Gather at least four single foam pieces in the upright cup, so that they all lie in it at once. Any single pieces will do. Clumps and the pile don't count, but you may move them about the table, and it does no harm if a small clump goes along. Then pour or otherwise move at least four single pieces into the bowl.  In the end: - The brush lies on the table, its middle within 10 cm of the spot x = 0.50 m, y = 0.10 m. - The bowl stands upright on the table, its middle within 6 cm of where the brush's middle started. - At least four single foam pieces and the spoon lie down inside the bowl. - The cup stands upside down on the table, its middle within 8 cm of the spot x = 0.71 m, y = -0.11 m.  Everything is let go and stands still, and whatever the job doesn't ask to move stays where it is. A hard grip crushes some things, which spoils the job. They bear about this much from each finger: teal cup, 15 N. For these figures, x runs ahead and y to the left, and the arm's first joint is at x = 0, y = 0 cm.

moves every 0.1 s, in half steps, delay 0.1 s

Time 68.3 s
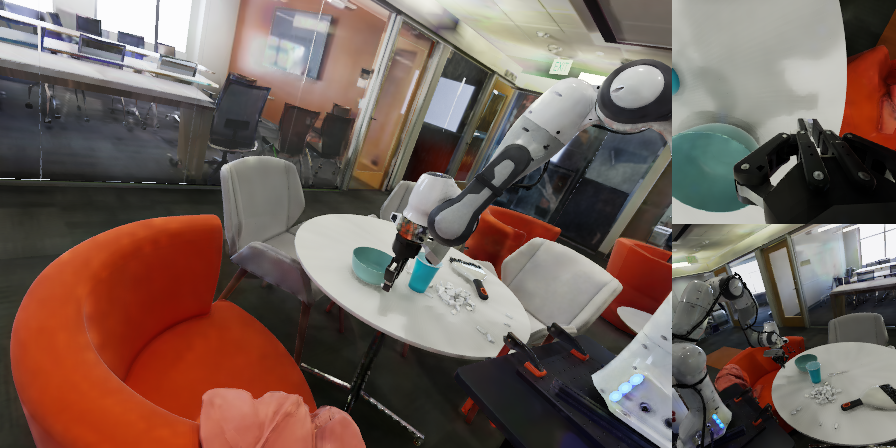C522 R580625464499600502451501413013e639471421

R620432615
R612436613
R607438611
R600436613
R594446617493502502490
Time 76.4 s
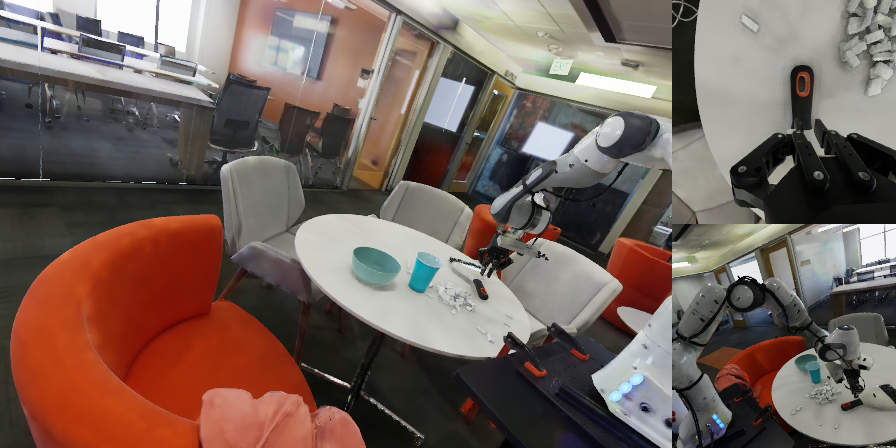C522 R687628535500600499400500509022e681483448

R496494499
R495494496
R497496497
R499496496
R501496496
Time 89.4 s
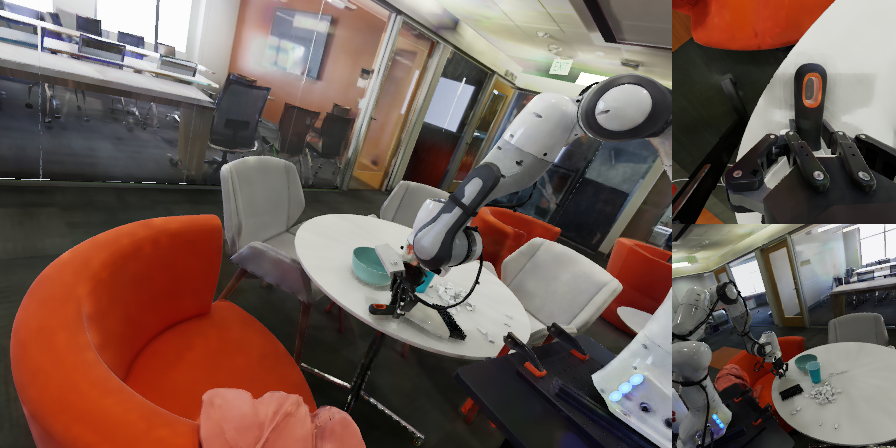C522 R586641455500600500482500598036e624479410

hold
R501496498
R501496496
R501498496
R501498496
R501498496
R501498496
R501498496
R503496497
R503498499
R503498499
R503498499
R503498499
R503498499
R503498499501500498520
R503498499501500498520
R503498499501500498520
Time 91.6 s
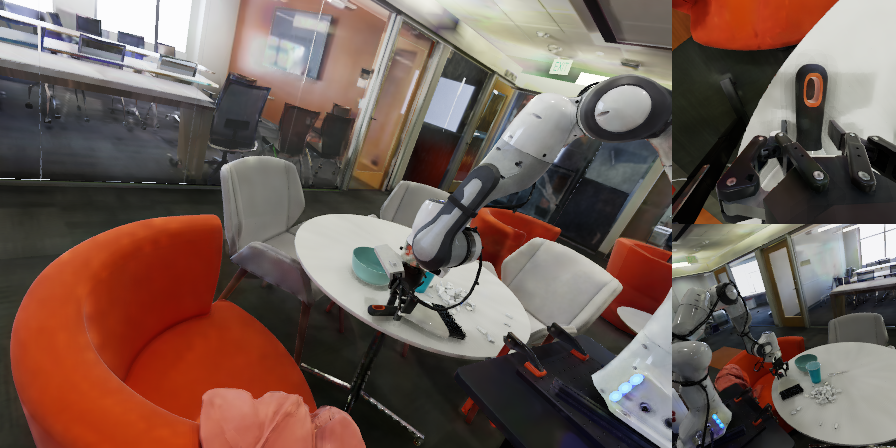C522 R586641455500600500481500598056e623480410

hold
hold
hold
hold
R501482498
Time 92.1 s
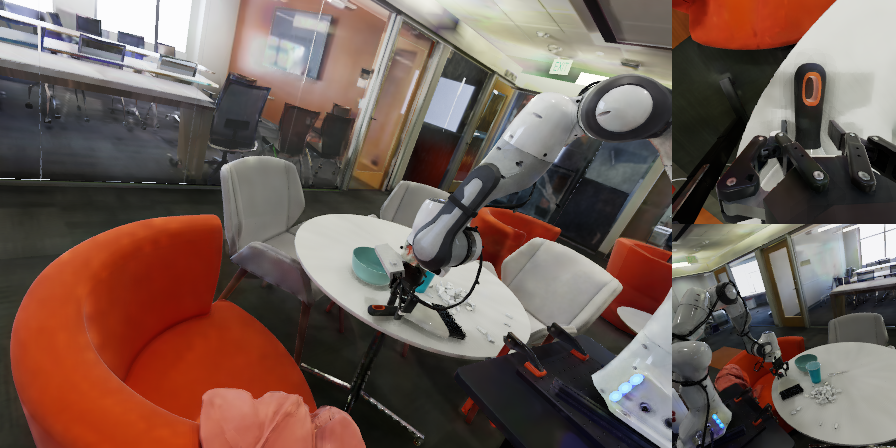C522 R586641455500600500482500598056e624479409

R501464498
R499420516
R496382532
R488378574513494504500
R483388610527488507500
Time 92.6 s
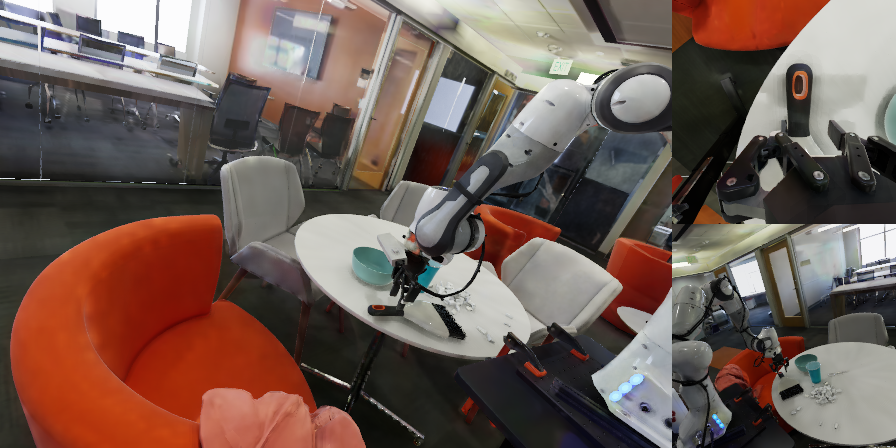C522 R585631459500600501483499598056e626474406

R487426618530484506500
R489462616530484504500
R489490591525484502500
R486502573518486502500
R486512550515486501500
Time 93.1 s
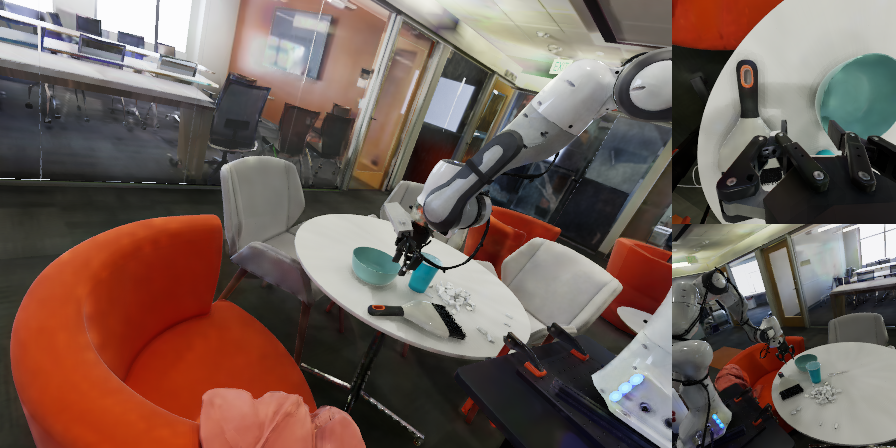C522 R584616476496599515480484597056e630467404

R486518537511488499500
R488520530509490499500
R489520528507490498500
R489518526507490498500
R489516526507490498500
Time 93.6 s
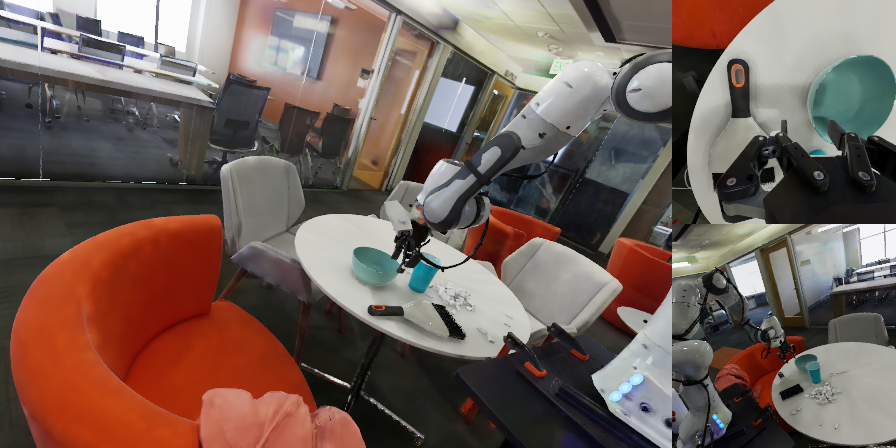C522 R583616479495598517478482596056e630468405

R493516523504492499500
R494514517
R499508510
R497502503
R497498497
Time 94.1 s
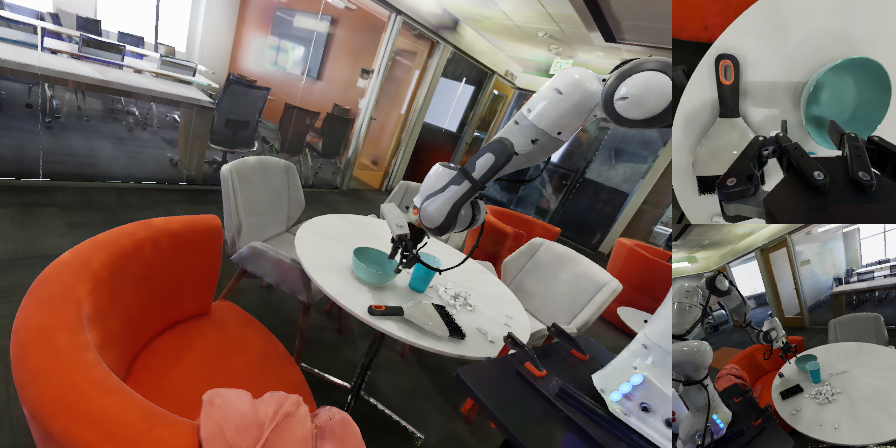C522 R582618482495598520474479594056e628471406

R496496492
R498496493
R500496494
R502494494
R501494496
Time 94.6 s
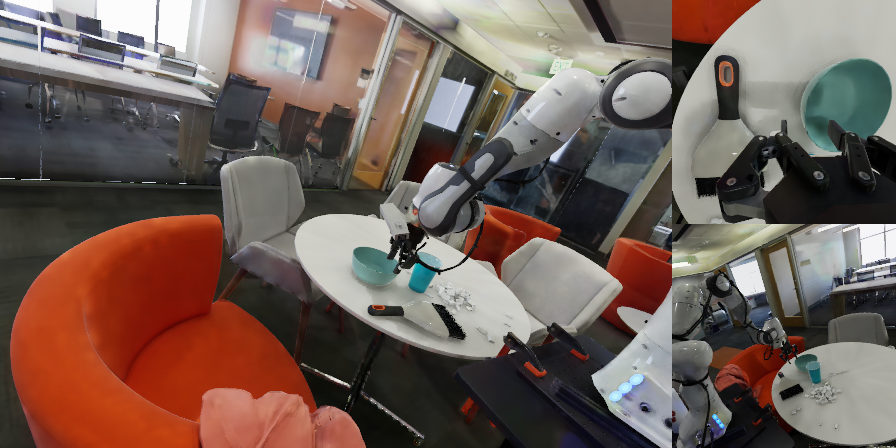C522 R581618482495598520474480594056e628471407

R501494496
R501494496
R501494496
R503496497
R504498495
R504498495
R504500495
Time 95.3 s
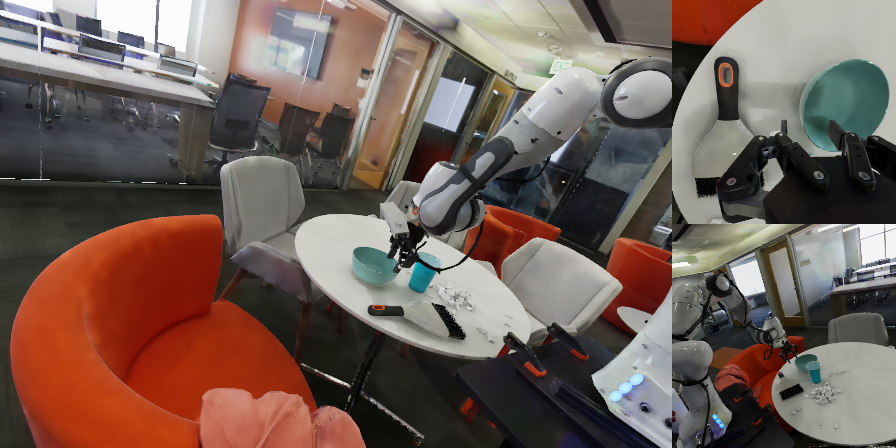C522 R581618482494598520474479594056e628471407

R504500495
hold
hold
hold
hold
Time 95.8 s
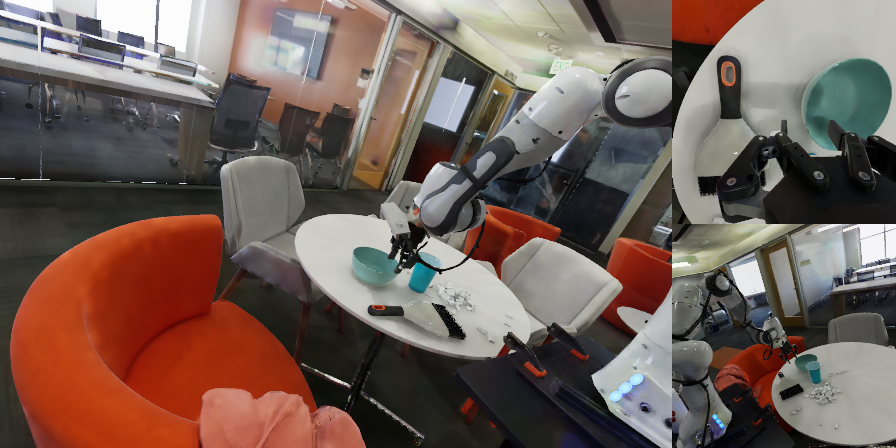C522 R582618482494598519474480594057e629471406

hold
R496514505501500498480
R495526509501500498480
R491552514501500498483
R489576522501500498493
R487586527
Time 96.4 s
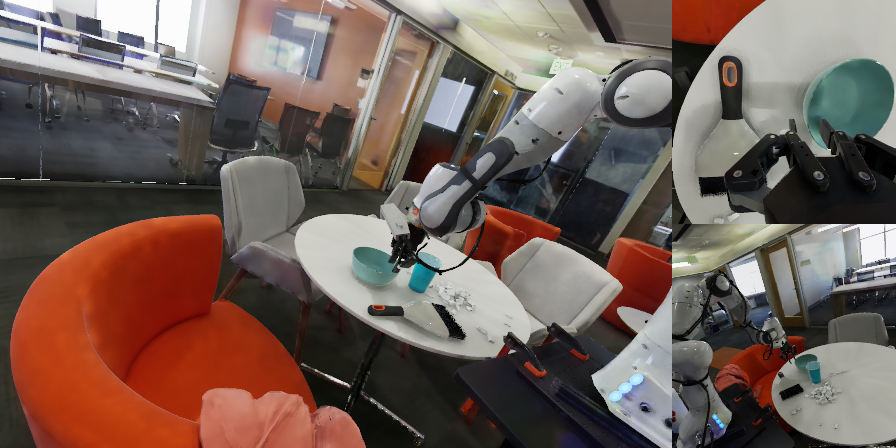C522 R582619481495598519474481595036e628472407

R485584533
R485574533
R484562530
R483548526
R484538524
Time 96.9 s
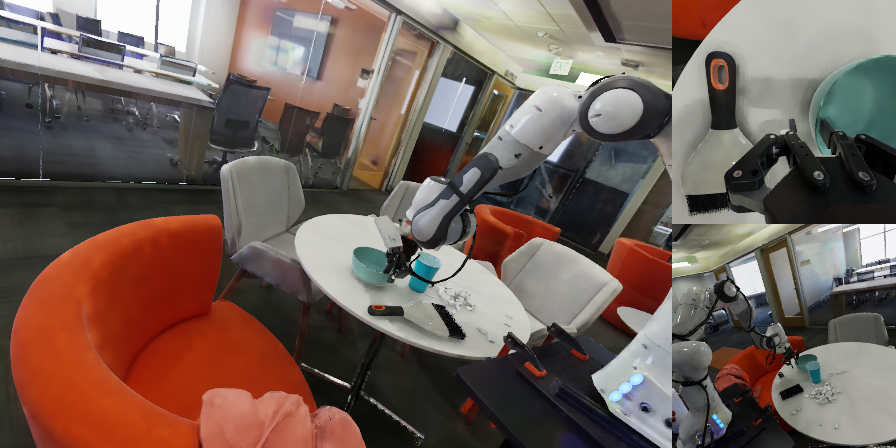C522 R582629483496598518474482595036e625479411

R485530520
R487524519
R489522515
R489522515
R492520512
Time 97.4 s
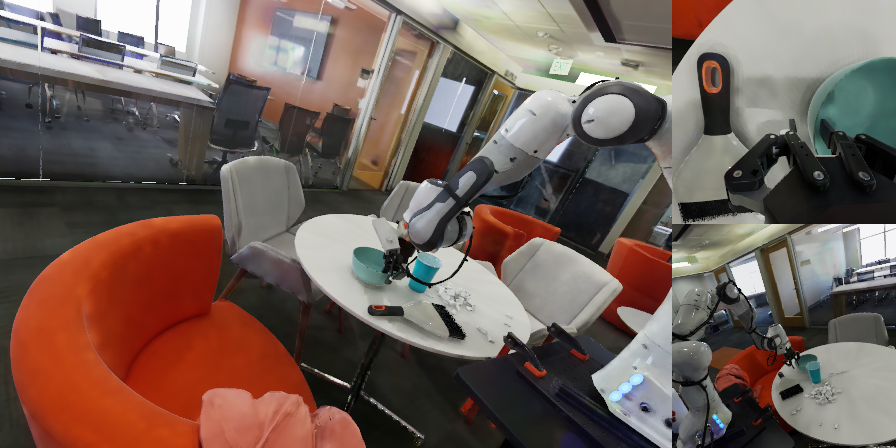C522 R581631484496598519474481595036e624482412

R495516509
R496510505
R497502503
R498496499
R501494498
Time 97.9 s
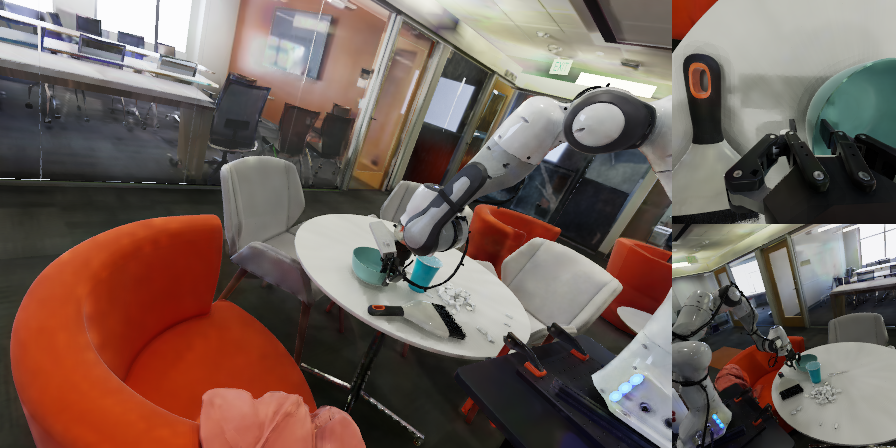C522 R580634486495598520474480594036e623485413

R501494496
R503494497
R503494497
R503494497
R503494497
R503494497
R503494497
R503494497
R503496497
R504496495
R504498495
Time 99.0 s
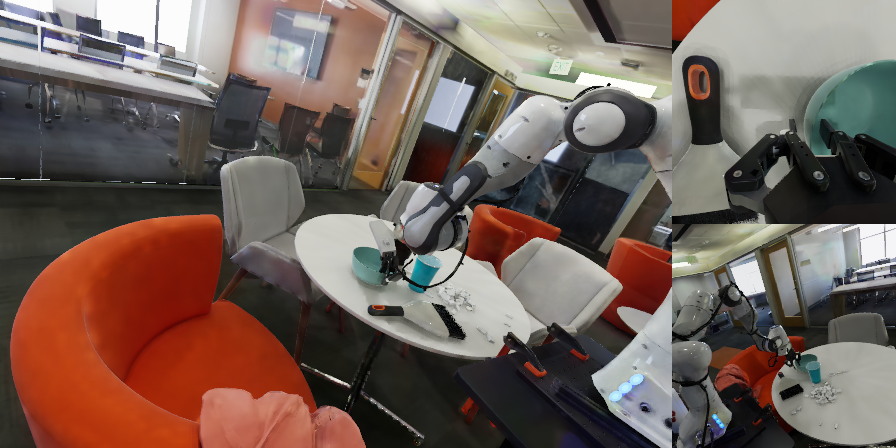C522 R579634486495598520474479594036e623484413

R503500497
hold
hold
hold
hold
R498500499500500500464
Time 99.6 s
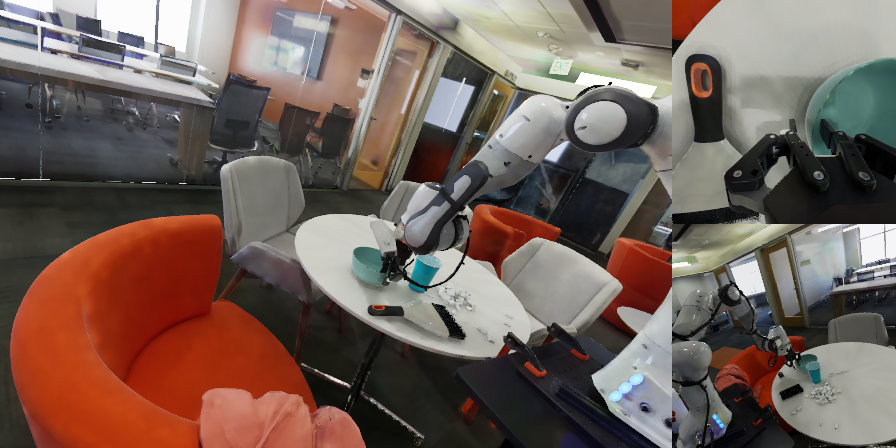C522 R580634486495598520474480594036e623484413

R498500499500500500464
R498500499500500500467
R498500499500500500477
R498500499500500500487
R498500499500500500495
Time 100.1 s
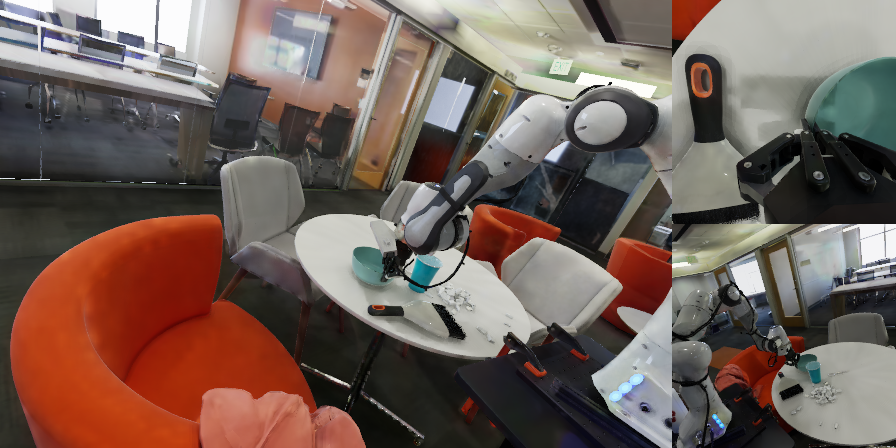C522 R580634486495598520474480594006e623484413

R500500500500500500495
R500500500500500500495
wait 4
R500484500
R500468500
R500422500
R503382499
R510348501
R516328501
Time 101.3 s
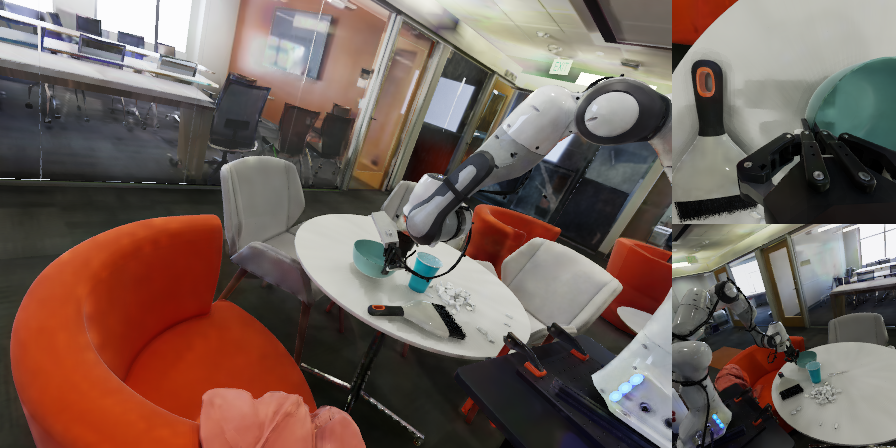C522 R578625487494598520475479594005e625478411

R542344524
R569368552
R596424584
R612472608
R618510623
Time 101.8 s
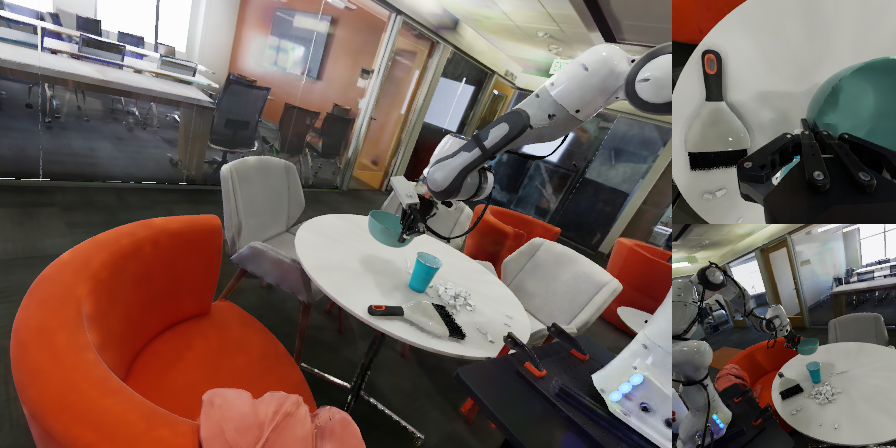C522 R585600495493598519475480595005e636463407

R611530629
R597538633
R587542638
R583548639
R585550639
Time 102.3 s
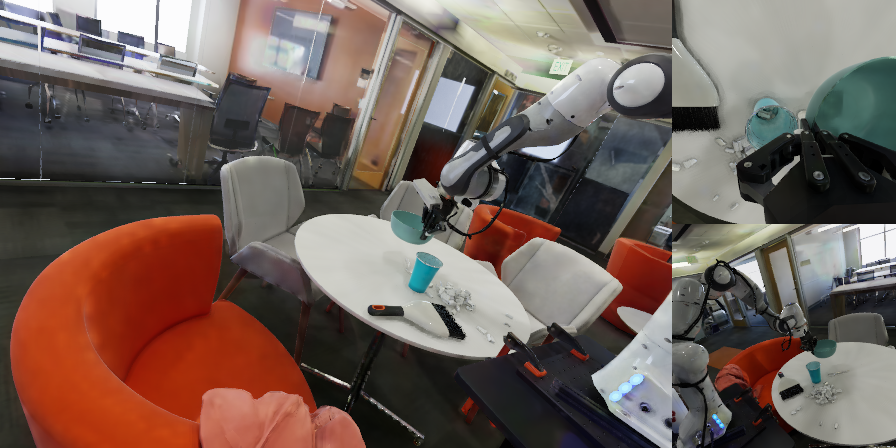C522 R609602516495598519474480595005e644466419

R596552624
R609554611
R622554582
R632554558
R641550534
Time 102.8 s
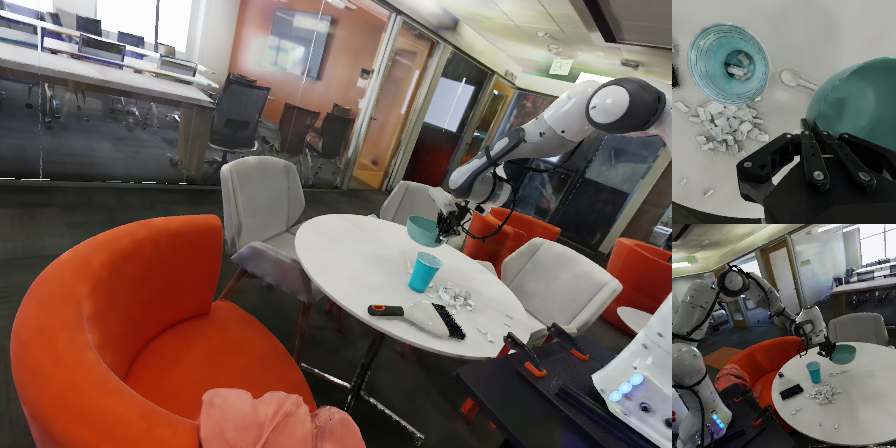C522 R632608534496598519474481595005e652473432

R644546518
R647544506
R651542497
R652540493
R654538492
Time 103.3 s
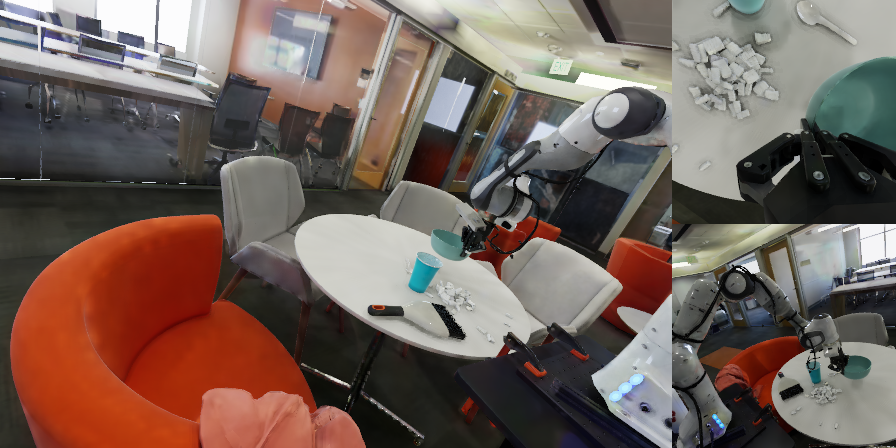C522 R661616536495598518474482595005e665474439

R654536492
R654534492
R617556496
R580578501
R536580506
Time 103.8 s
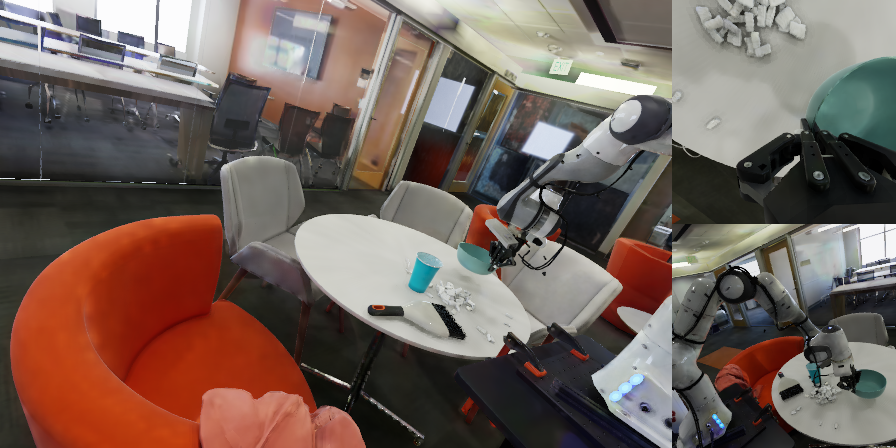C522 R689621533494598518474481595005e681475443

R509576511
R498560518
R499544523506502500495
R505530523506502500495
R510522520
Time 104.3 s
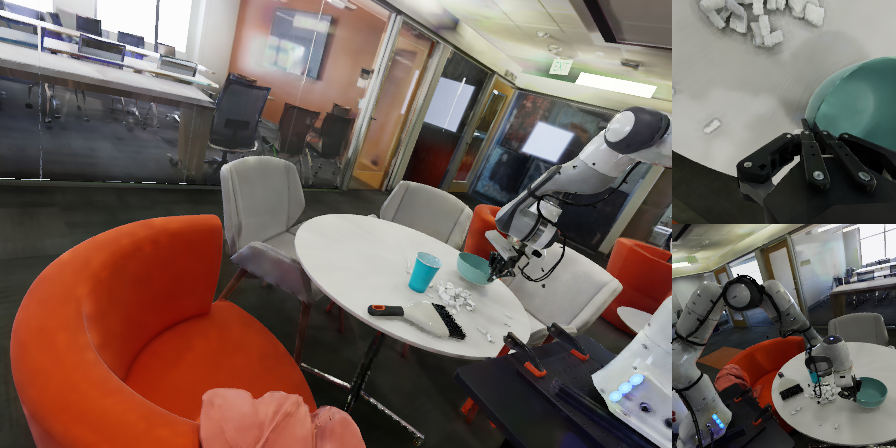C522 R691630532494598518474481595005e684481447

R513518519
R511518516
R510518516
R508518515
R506518513
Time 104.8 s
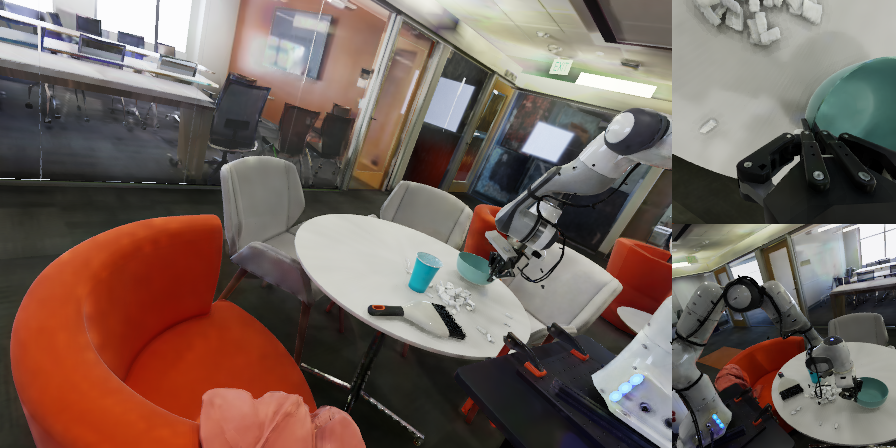C522 R691630533494598519474480595005e685482447

R505514510
R504508508
R501502504
hold
R498494499
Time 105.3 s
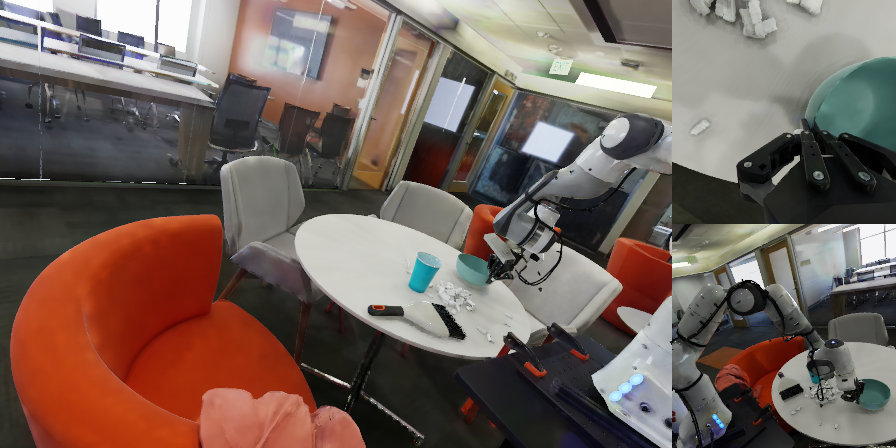C522 R692633534494598520475479594005e685484448

R499496497
R499496496
R499496496
R499496496
R499496496
R499496496
R499496496
R499496496
R499496496
R499496496
R499496496
R499496496
R499496496
R499498496
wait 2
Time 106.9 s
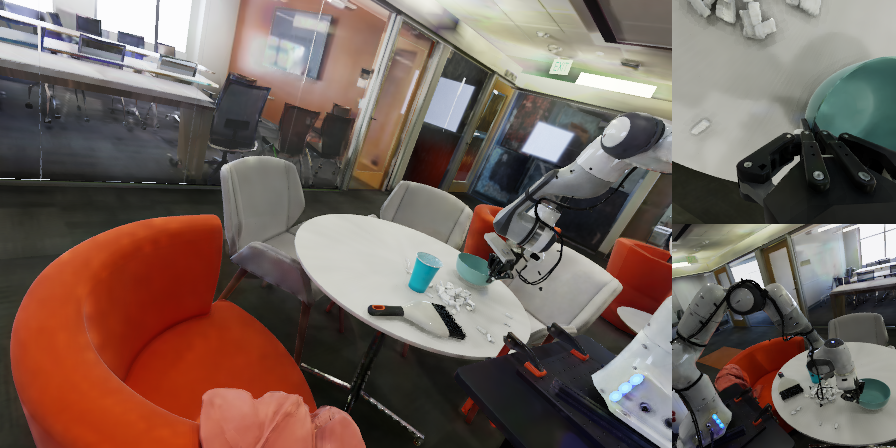C522 R692632534494598520474479594005e685484448

hold
hold
hold
R499500502500500500525
R501500503500500500525
R501500503500500500523
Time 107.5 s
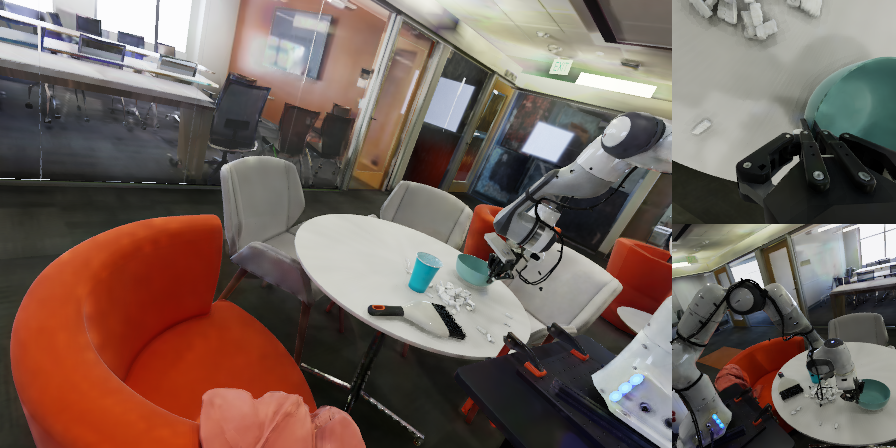C522 R692632534494598520474479594012e685484448

R500502500498500499514
R500502500498500499505
hold
hold
hold
hold
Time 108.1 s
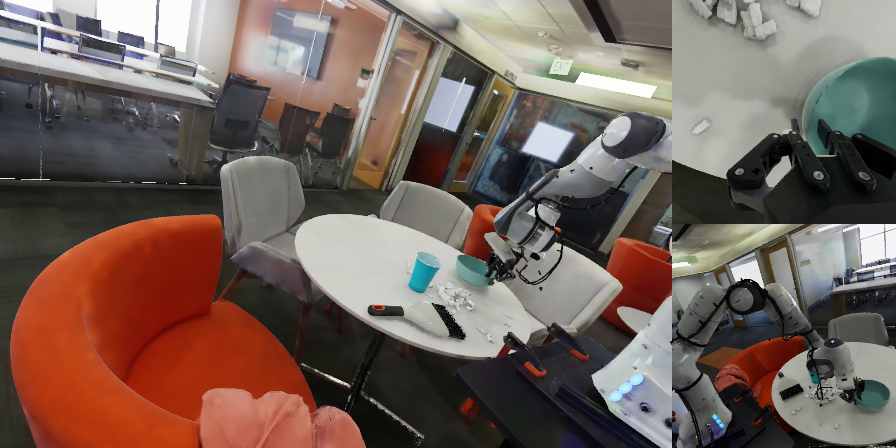C522 R692632534494598520474479594030e685484448

hold
hold
R503500503
R504484501
R503468497
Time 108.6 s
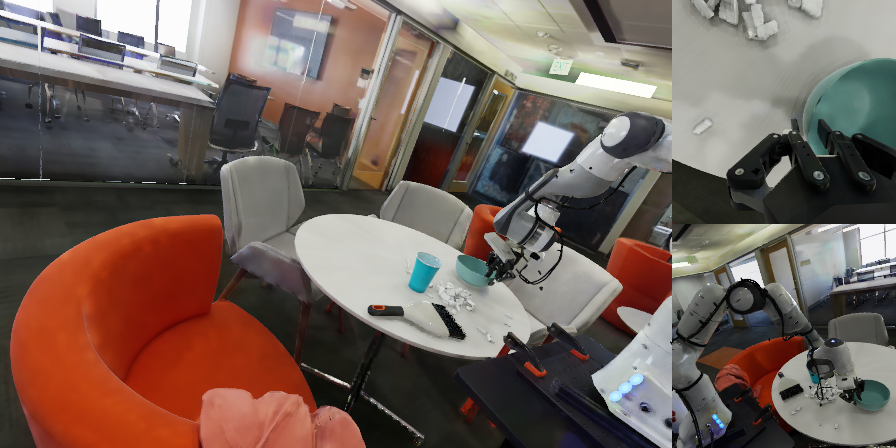C522 R692632534494598519474480594030e684483448

R486430491500498500500
R467396485500492500500
R421408491496468494500
R381432497492444491500
R355472507489428488500
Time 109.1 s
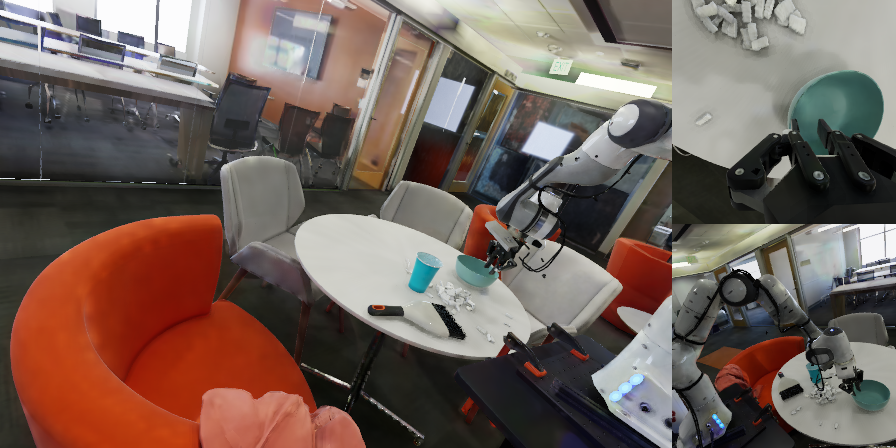C522 R686620536493598519466480592030e681477444

R349506518490424486500
R355528530492424487500
R361538545492422485500
R362548554494422485500
R358552561494422487500
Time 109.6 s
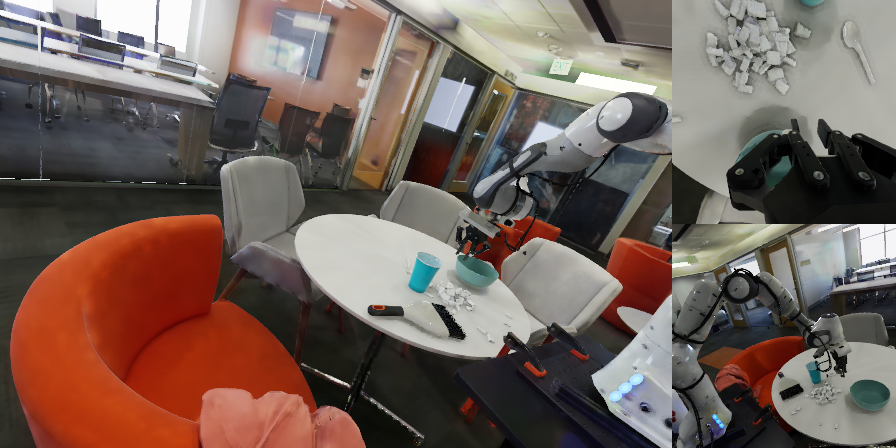C522 R655617537493599508427489567030e669478443

R355552564494424487500
R354552566493426489500
R372548563495434490500
R390548561496442492500
R426544553500458494500
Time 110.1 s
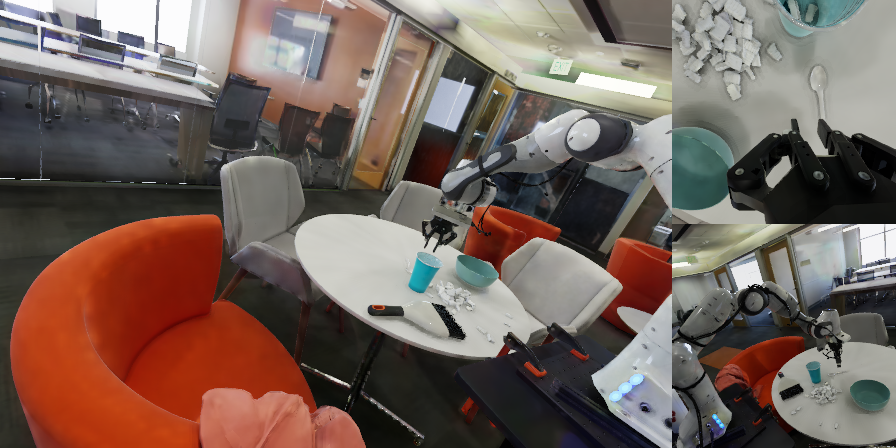C522 R627621543498600500404498529030e660492447

R451538547501470496500
R479532537503482497500
R494526530503488499500
R501522521503492499500
R503518518
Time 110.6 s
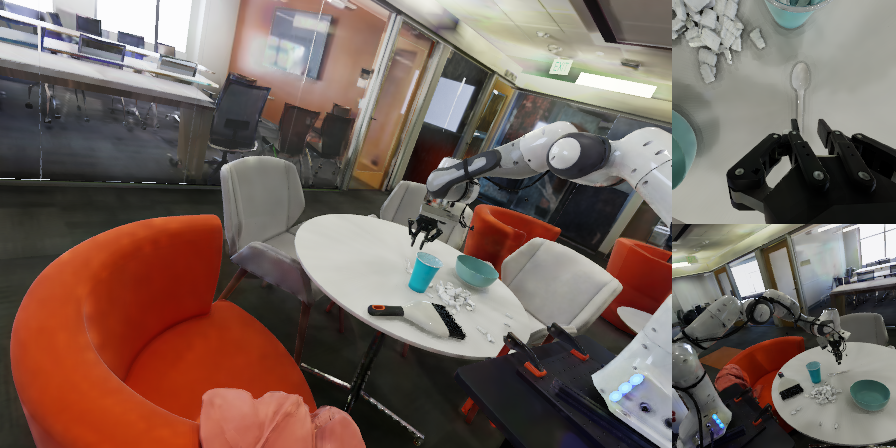C522 R618624548500600499401500514030e656503449

R505518516
R506518515
R505516510
R502512507
R501506504
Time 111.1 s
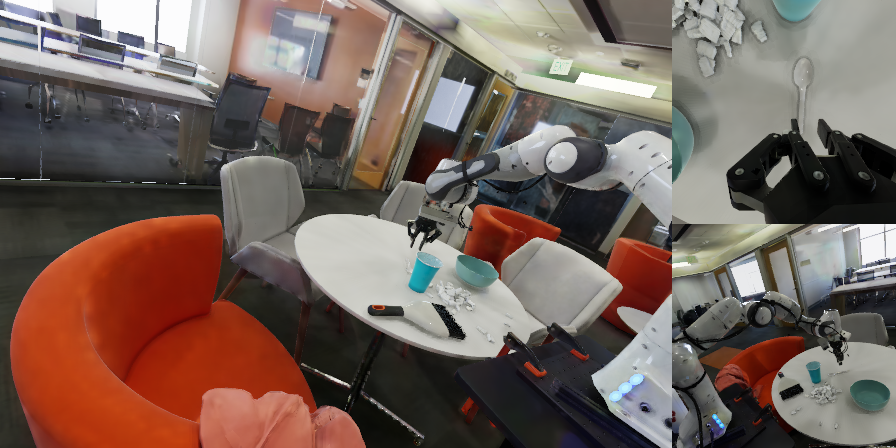C522 R619626549501600500401501512030e656506449

hold
R497498501
R496496499
hold
hold
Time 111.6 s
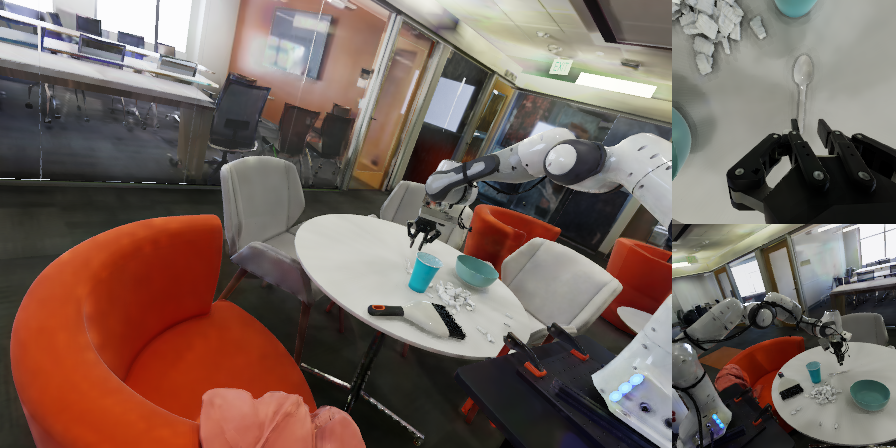C522 R619627550500600500401500512030e657507450

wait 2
R501526485
R497548476
R497562470
R495552475
R497548484
R497540491
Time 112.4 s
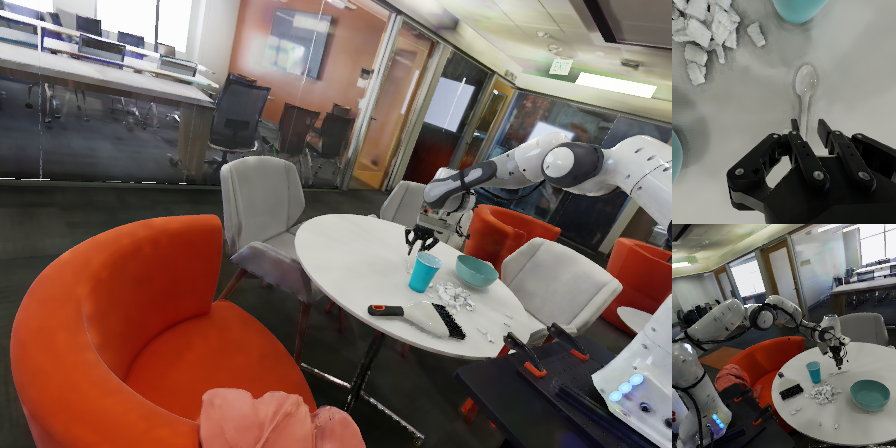C522 R618634546500600499401500511030e657509450

R497536495
R497534497
R496530501
R495526503
R494524504
